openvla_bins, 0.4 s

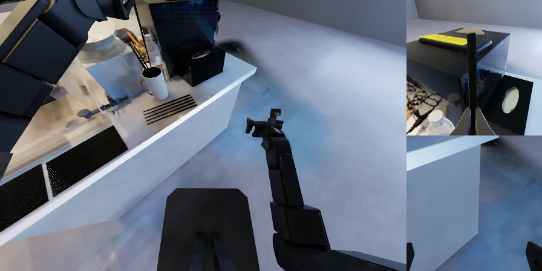R 266 -73 544, 1 -64 77, 100 1 0, 99. L -225 -423 352, 38 -73 57, 92 34 -18, 4. Base. Camera 451, 0 -50 -87

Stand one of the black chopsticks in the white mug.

128 128 128 128 128 128 253 122 121 131 134 131 122 0 128 128 128
